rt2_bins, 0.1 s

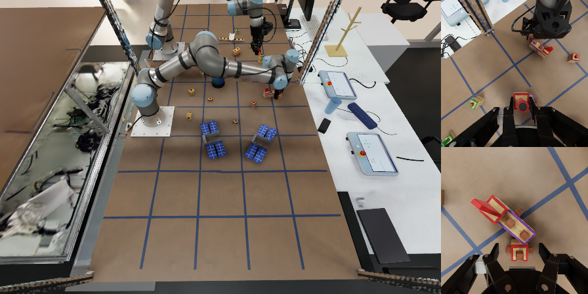R 837 -168 21, -1 0 -100, 59 81 0, 80. L 685 46 207, 20 -13 -97, -58 -81 -1, 31. Camera 434 -1131 991, -1 49 -87, 100 -1 -1

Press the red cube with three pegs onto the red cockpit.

0 128 128 128 128 128 128 139 128 128 128 128 128 128 255
